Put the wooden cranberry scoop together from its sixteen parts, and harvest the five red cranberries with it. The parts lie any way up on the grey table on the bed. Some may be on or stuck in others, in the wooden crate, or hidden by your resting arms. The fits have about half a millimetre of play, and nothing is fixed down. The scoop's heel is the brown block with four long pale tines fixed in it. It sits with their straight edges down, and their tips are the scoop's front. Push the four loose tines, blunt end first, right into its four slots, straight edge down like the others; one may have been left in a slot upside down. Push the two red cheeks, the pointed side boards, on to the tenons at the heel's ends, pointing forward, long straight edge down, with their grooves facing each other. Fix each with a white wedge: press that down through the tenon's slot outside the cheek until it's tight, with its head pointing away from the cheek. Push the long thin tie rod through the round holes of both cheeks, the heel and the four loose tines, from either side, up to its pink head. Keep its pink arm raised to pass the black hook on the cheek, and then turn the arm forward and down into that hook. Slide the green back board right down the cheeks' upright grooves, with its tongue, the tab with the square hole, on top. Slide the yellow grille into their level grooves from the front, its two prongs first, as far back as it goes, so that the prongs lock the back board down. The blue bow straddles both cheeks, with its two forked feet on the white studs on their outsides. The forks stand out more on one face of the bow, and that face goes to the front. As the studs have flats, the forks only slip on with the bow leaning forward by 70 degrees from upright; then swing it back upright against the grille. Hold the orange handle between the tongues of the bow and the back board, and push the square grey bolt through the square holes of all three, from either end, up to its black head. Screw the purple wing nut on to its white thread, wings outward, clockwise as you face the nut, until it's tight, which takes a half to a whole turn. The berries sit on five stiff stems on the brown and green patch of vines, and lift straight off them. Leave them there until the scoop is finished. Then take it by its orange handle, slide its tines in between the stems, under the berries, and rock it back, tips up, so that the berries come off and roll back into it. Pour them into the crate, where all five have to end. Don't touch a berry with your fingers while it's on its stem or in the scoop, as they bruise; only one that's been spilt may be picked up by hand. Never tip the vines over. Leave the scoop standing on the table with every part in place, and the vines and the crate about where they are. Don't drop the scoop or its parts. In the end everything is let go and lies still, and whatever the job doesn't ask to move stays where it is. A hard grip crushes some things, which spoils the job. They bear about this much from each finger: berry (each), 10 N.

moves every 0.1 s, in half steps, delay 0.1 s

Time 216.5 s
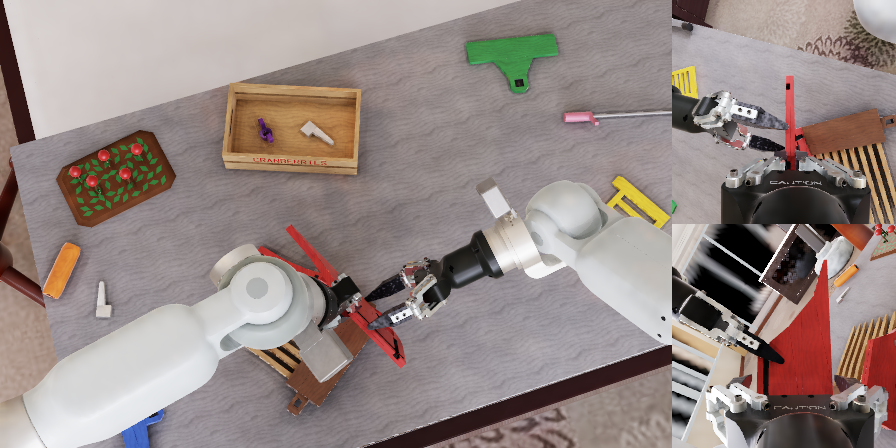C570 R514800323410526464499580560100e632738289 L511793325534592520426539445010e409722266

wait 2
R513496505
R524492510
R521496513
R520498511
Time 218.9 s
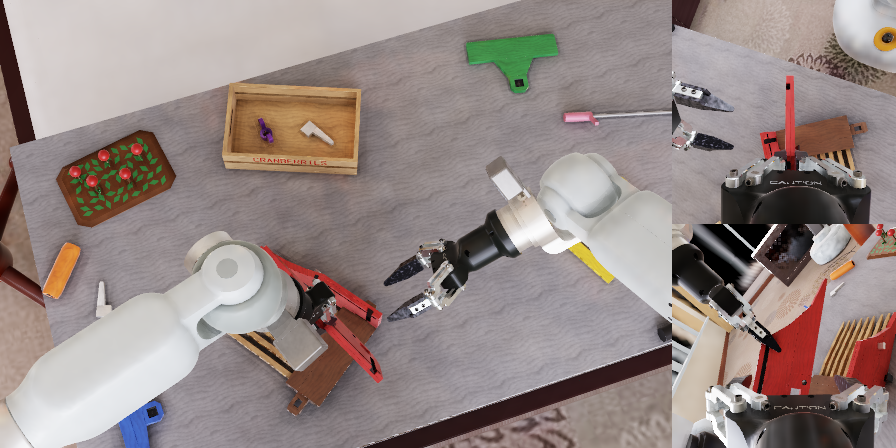C570 R520799327417540460499569572100e630728291 L500799319532595503428527436010e406723262

R486512497517488490500e480468514 L446534478477492501491
R488518497519488488500 L443536474476492498491e484498482
R488516497519488490500 L445536474478490499491e484494482
R489516495516488492500 L442536476480490499491
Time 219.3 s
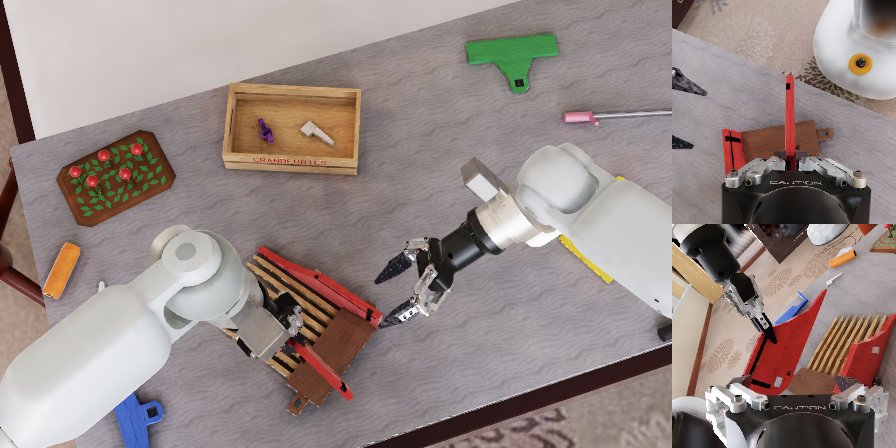C570 R518802327424551460497559581100e627724294 L490806313533594489432516429010e402726259

R486520497519488490500 L443536472478490497491
R487520495519488490500 L443538472478490497491
R487518495519488490500e481474512 L447540471478490497491e486504482
R488522497519488490500e478472513 L449542471479490495491e487500485
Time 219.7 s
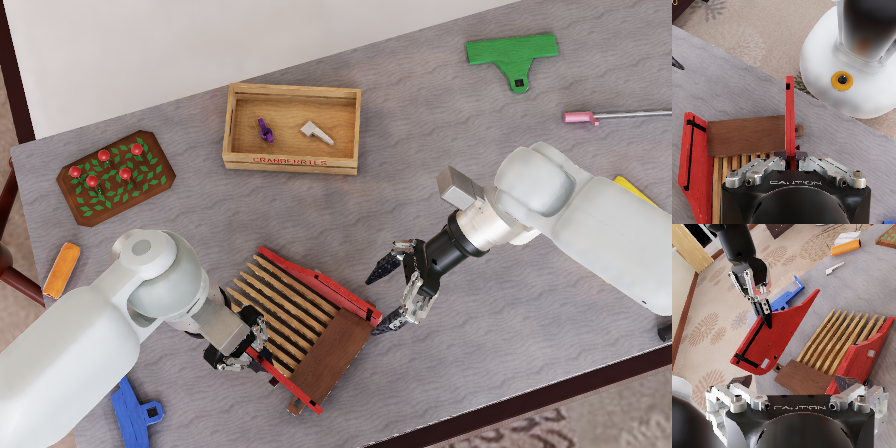C570 R515806327431562462494548588100e623721296 L480812306538590476436507424010e399728255

R489520495517488490500 L447544475481490495491
R487526495522486487500 L465554483488492499491
R483532496526482486500 L482566491494496501491
R479532493526480486460 L493542494
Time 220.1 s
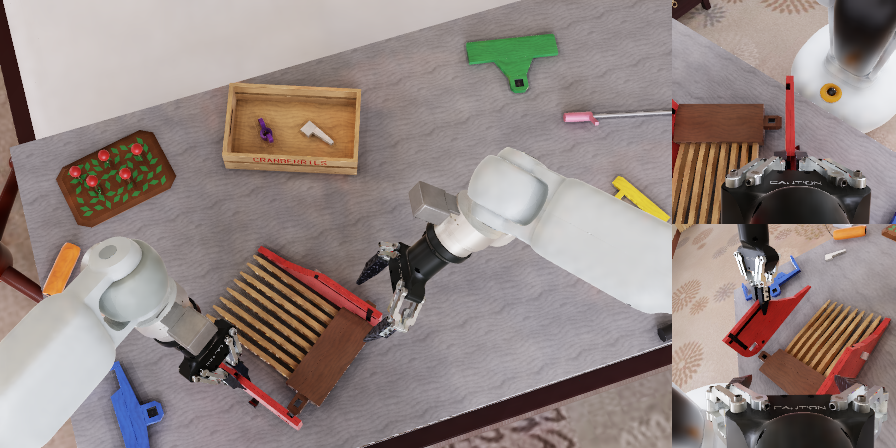C570 R513812327441574466488533594100e619717299 L473823303541586471439501420010e397730253

R481534493527482484460 L497516497e507482506
R482536491527482484460 Le507470506
R482538491526482486460 L494500501
R482542491526482486460 L496502499
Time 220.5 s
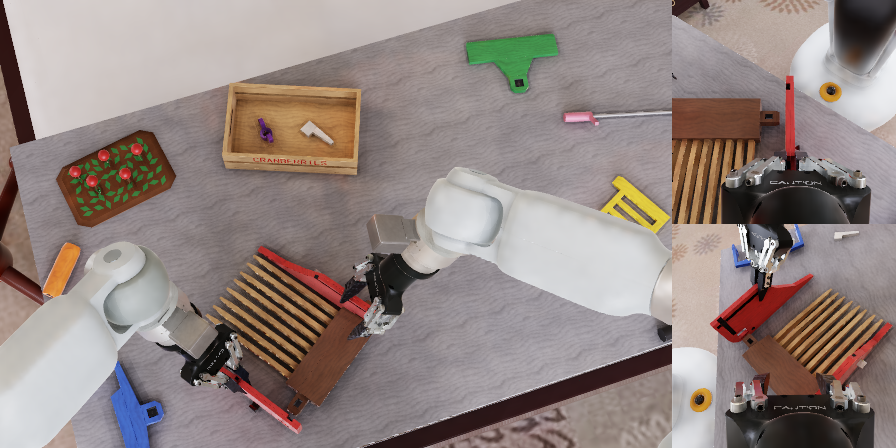C570 R509819327454585476479515597046e611713302 L473825303541586470440501420010e398729255

R482542491527482484460
R482544491522484487470e452484519 Le505478503
R486542490515488491484e457488516 Le507474506
R493538494512492493500
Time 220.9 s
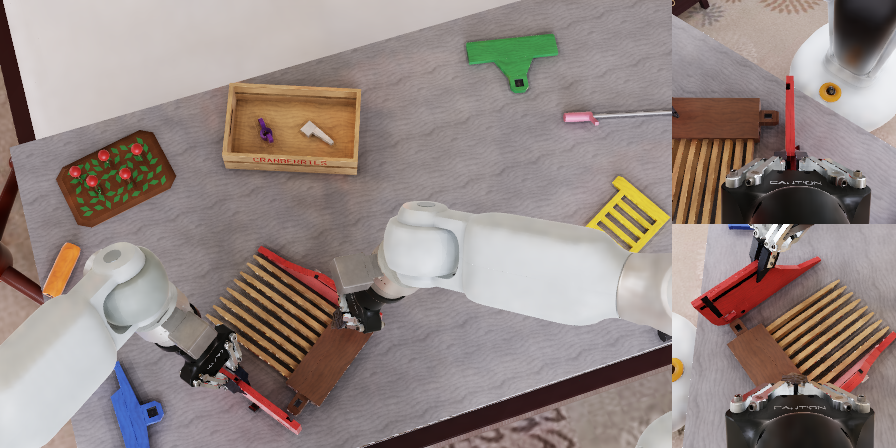C570 R505828326464592486470502595000e604711305 L473825303540586470440500420010e399727255

R495524497507494496500
R498520493
R499522498
R500522500e482496506 Le507476506
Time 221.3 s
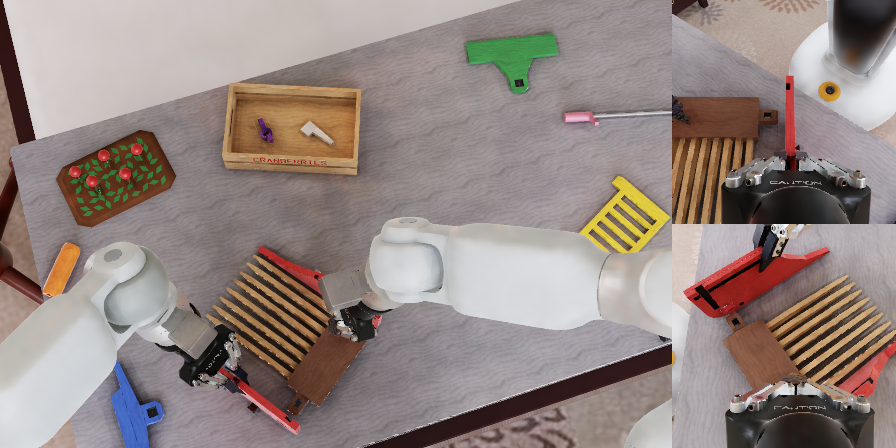C570 R504832325466593488467500594000e600711307 L473825303540586470440500420010e399726255

R500514500e483488504 Le509474506
R501510502
R500512502
R498516500
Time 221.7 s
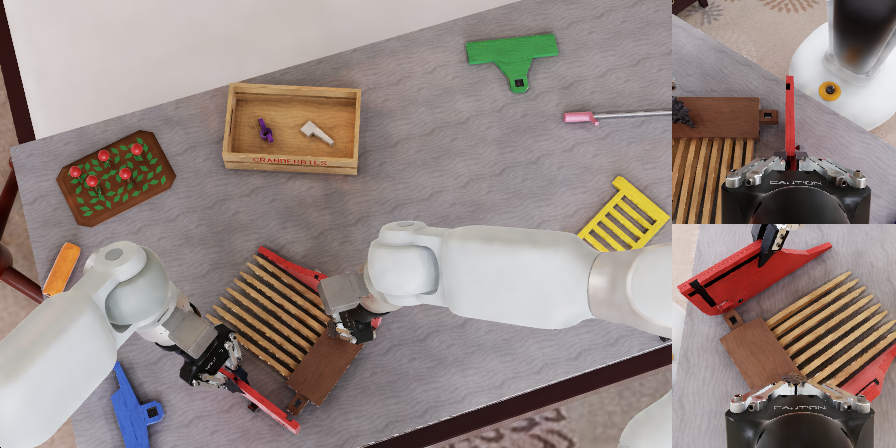C570 R504835325466593488467500594000e597711308 L473825303540586470440500420010e400723256

R499516498
R500510500
R502506499e491494502 Le505486503
R502506499e492494500 Le503486503
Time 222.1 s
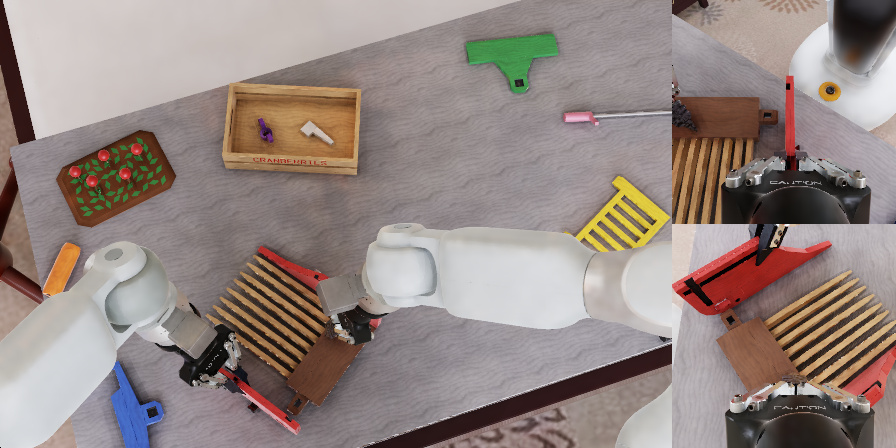C570 R503836326465593488467499594000e597711308 L473825303541586470440501420010e400723256

R504506499
R504506499
R505506497
R504506499
R504506499
R504504499
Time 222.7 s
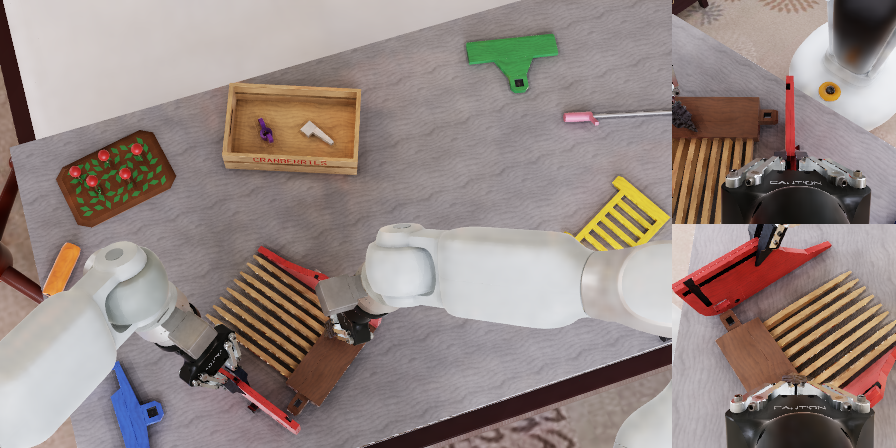C570 R503836326465593488467499594000e596711308 L473825303540586470440500420010e401722257

R504504499
R504504499
R504504499
R504504499
R504504499 L505504505
R504504499 L510508509
R504504499 L509508506
R504504499 L507504506
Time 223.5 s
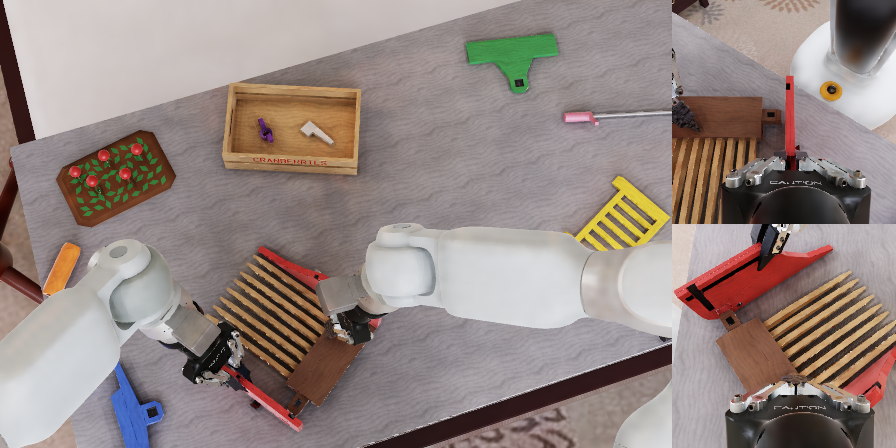C570 R503836326465593488467499594000e596711308 L474826304540586470440500420010e402722258

R504504499 L508500510
R504504499 L506500508
R504504499 L506500508
R504504499 L508500510e514488512
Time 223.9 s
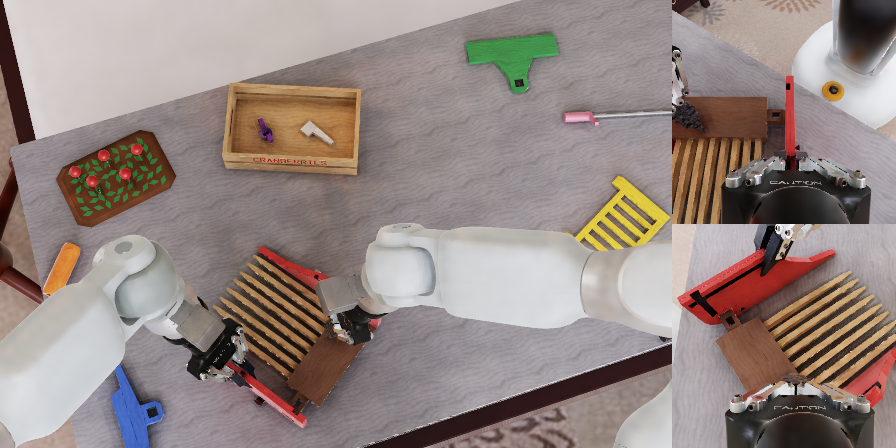C570 R503836326465593488467499594000e596711308 L475826305540586470440501420010e403722260

R504504499 L506500508e512486511
R504504499 L501500504
R504504499
R504504499
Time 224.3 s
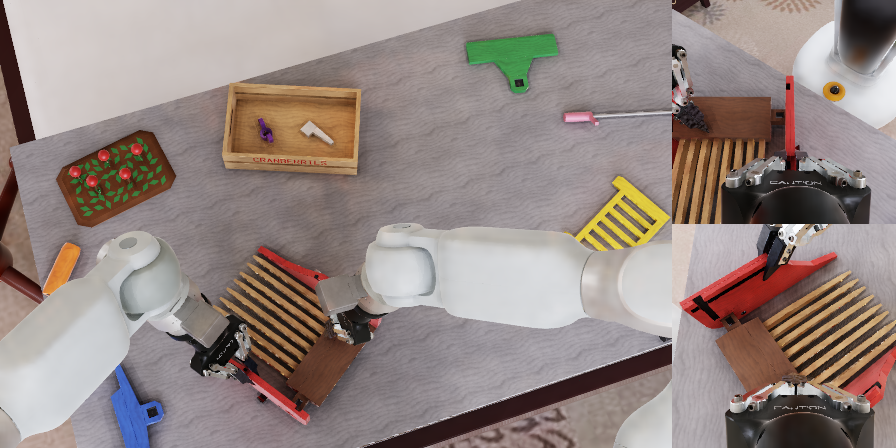C570 R503836326465593488467499594000e596711308 L476826306540586470440500420010e405721261

R504504499
R504504499
R504504499
R504504499
R504504499
R504504499
R504504499
R504504499
R504504499
R504504499
R504504499 L504500507
R504504499 L509500513
R504504499 L508500510
R504504499 L508500508
R504504499 L510500511
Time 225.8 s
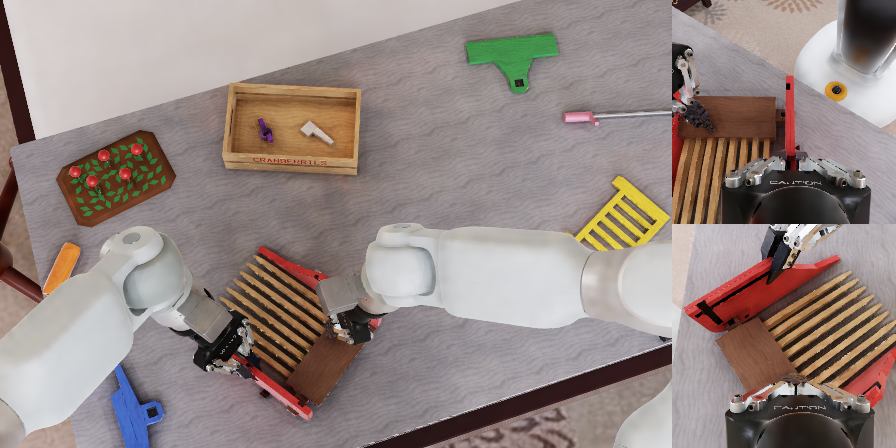C570 R503836326465593488467499594000e596711308 L477826308540586470440500420010e406721263

R504504499 L508500510
R504504499 L508500510
R504504499 L510500511
R504504499 L510500511e514490510
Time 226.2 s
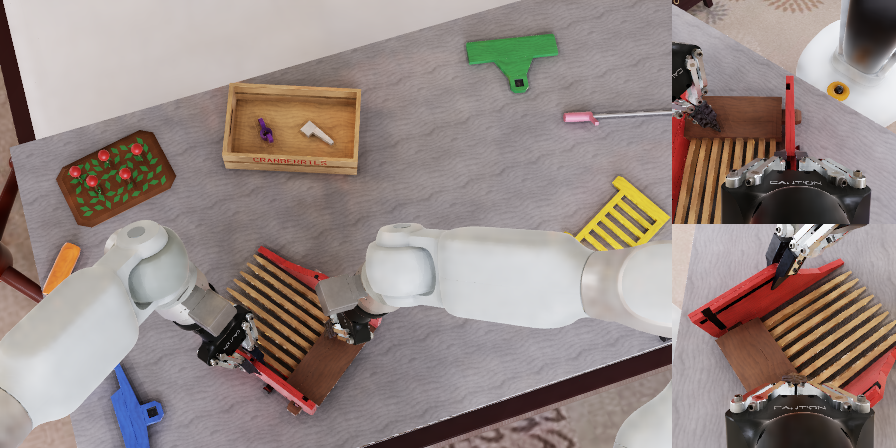C570 R503836326465593488467499594000e596711308 L479826310540586470440500420010e408721264

R504504499 L505500505e509490506
R504504499
R504504499
R504504499
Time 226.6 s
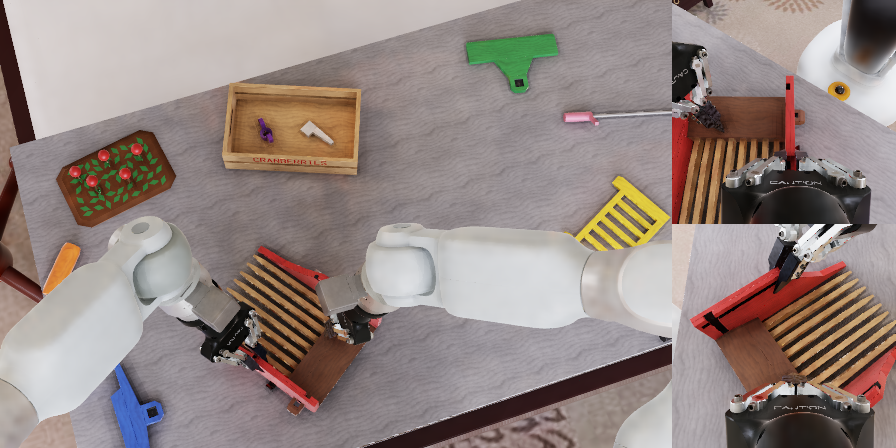C570 R503836326465593488467499594000e596711308 L479826311540586470440500420010e409720265

R504504499
R504504499
R504504499
R504504499
R504504499
R504504499
R504504499
R504504499
R504504499
R504504499 L502500500500498500514
R504504499 L502500500500498500513
R504504499 L499500498500500500510
R504504499 L496502493
R504504499 L497502495
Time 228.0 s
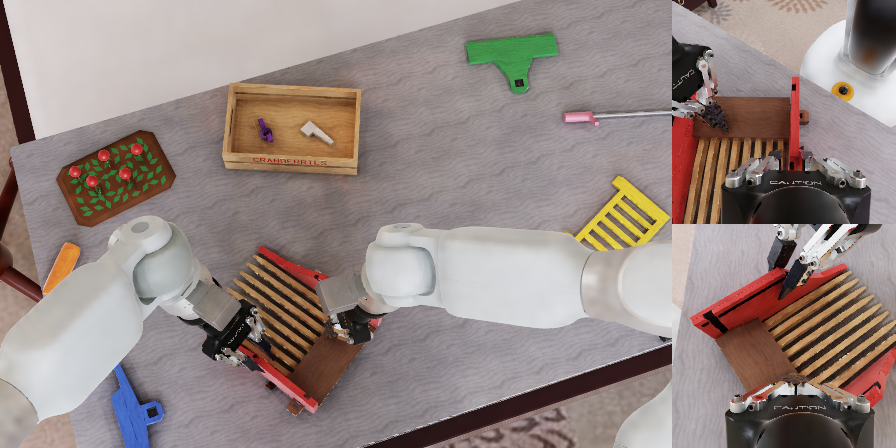C570 R503836326465593488467499594000e596711308 L480826312541586471441501420021e409720265

R504504499 L497502495
R504504499 L497502497
R504504499 L486476505
R504504499 L476452515
R504504499 L469448527502486499500
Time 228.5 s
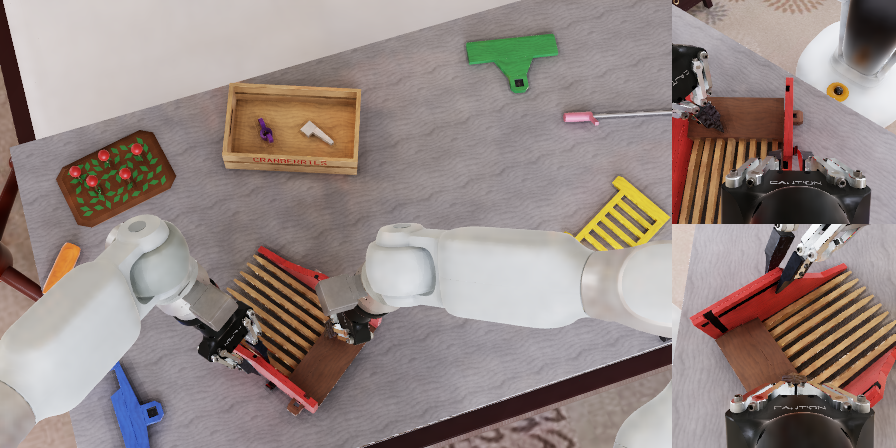C570 R503836326465593488467499594000e596711308 L477821312540586469440500420021e408719263

R504504499 L464460528502474500500
R504504499 L460478519500468500500
R504504499 L466490514500466498500
R504504499 L464498512500462500507
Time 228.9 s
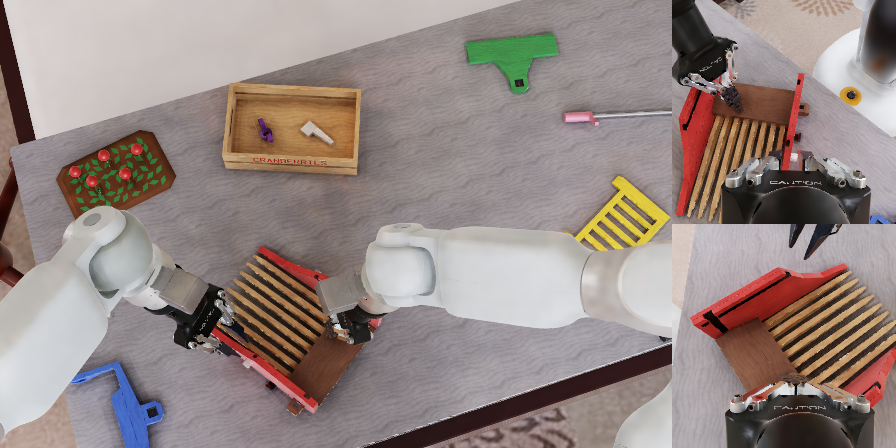C570 R503836326465593488467499594000e596711308 L470816316546587480459501409021e403716257

R504504499 L464500512500462500507
R504504499 L465500510500464498505
R504504499 L465502510498464500500
R504504499 L465502510498464500500
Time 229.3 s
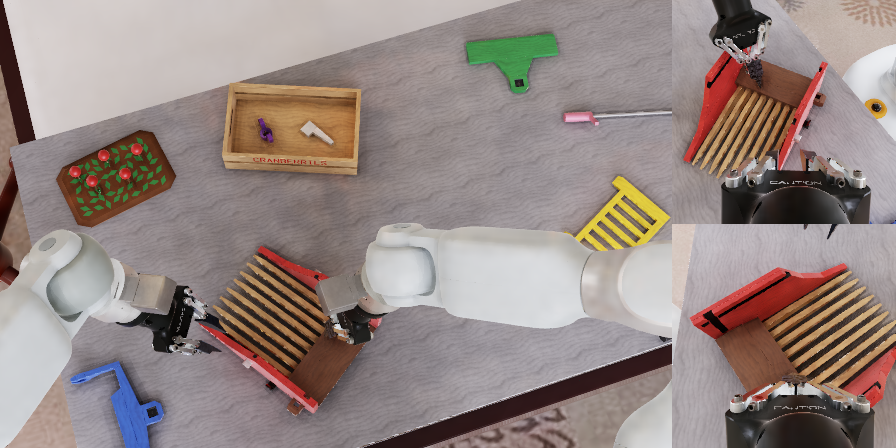C570 R503836326465593488467499594000e596711308 L463816319549587493486500401028e396716248

R504504499 L466500512500464498500
R504504499 L464502512500464500500
R504504499 L467502510500464500500
R504504499 L469502511500464498500
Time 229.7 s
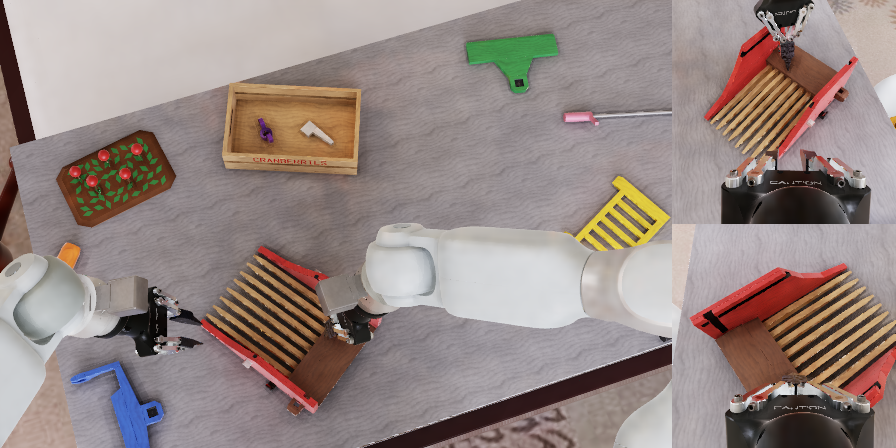C570 R503836326465593488467499594000e596711308 L456817322549587507513501401028e391717240

R504504499 L465504508500464500500e476522455
R504504499 L465506510500464500500e477522457
R504504499 L470504511500464498500
R504504499 L469506511500464498500
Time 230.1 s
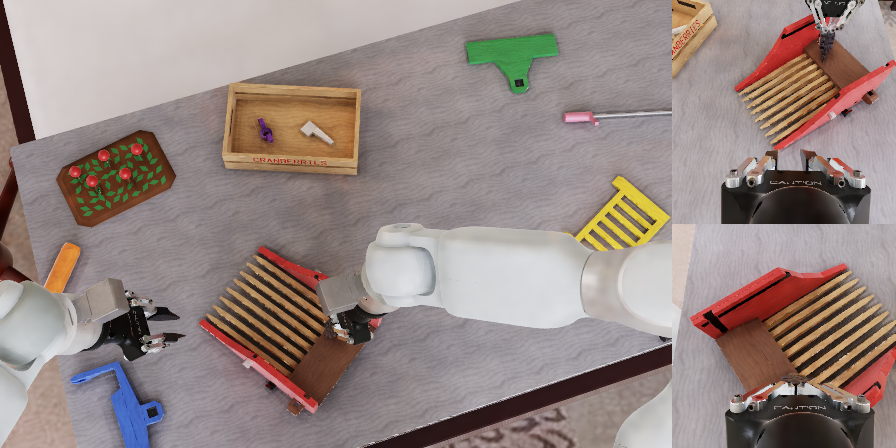C570 R503836326465593488467499594000e596711308 L448818324545587520539501408028e387720232

R504504499 L469506511500464498500
R505504497 L467506508498464500500
R504504499 L469506509500466500500
R504504499 L469506511500466498500
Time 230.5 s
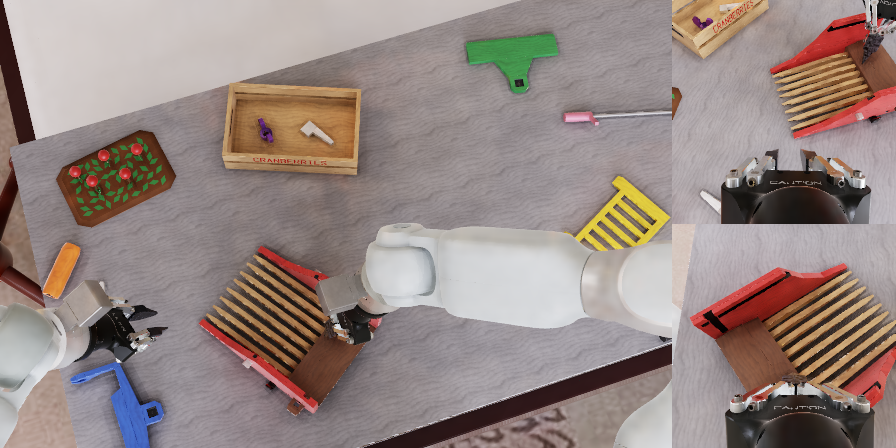C570 R503836326465593488467499594000e596711308 L441819327538587532562501422028e385722225

R504504499 L469508509499464498500
R504504499 L467508510500464500500e497496485
R504504499 L469508509500464500500e498490489
R504504499 L465510508500464502500
